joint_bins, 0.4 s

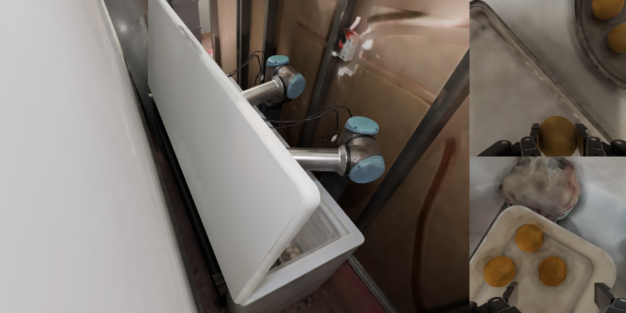R joints 89 7 102 -194 -100 -29, 372 -225 98, -10 -17 -98, -45 89 -11, 88. L joints 56 7 90 -187 -90 9, 459 115 80, 0 0 -100, 71 71 0, 45. Camera 769 695 1471, -31 -59 -75, -89 46 0

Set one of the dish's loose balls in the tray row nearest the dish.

128 128 128 128 128 128 255 129 128 128 127 128 127 13
